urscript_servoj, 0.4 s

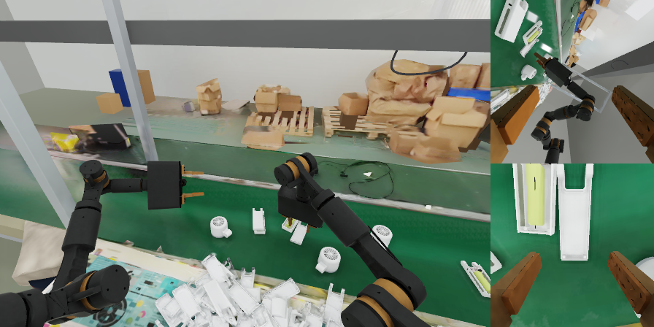R joints 158 -119 73 38 -3 -104 -120, 593 -165 66, 15 -7 -99, -47 -88 -1, 52. L joints -135 -106 69 -68 -58 94 -46, 628 153 214, 18 -98 -10, 50 0 87, 56. Base. Camera 54 1 654, 84 1 -54, 1 -100 -1
servoj([2.7533, -2.0804, 1.2754, 0.6718, -0.0506, -1.8120, -2.0906]) # right
rq_move(72) # right
servoj([-2.3541, -1.8576, 1.2056, -1.1946, -1.0052, 1.6411, -0.8049]) # left
rq_move(56) # left
set_base([0.000, 0.000, 0.0000])

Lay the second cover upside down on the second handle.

servoj([2.7374, -2.0799, 1.2719, 0.6568, -0.0564, -1.7831, -2.0906]) # right
rq_move(71) # right
rq_move(58) # left
set_base([0.000, 0.000, -0.0001])
